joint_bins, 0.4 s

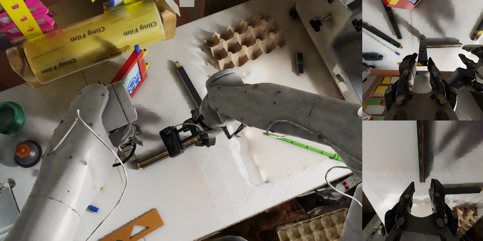R joints 51 -67 -61 -94 3 -42 25, 440 -139 63, 2 28 -96, 100 4 3, 39. L joints 128 91 -129 -70 -79 37 -65, 463 36 159, 0 0 -100, 4 -100 0, 24. Camera 200 2 1063, 28 -12 -95, -39 -92 0

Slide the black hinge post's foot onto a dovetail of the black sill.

122 122 129 134 130 125 129 85 128 128 128 128 128 128 128 17
